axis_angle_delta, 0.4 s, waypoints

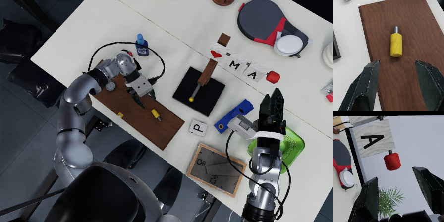R 410 -152 304, 89 45 0, 0 1 100, 47. L 268 130 47, -24 -71 -66, -95 30 2, 40. Camera 137 -44 833, 18 13 -98, 59 -81 0

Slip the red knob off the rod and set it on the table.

right position: 3.3 1.6 0.0; rotation: 0.77 0.23 -0.59 0.1; gripper: 4.8
left position: -0.9 -2.6 -2.6; rotation: -0.30 -0.90 -0.32 1.7; gripper: 4.0
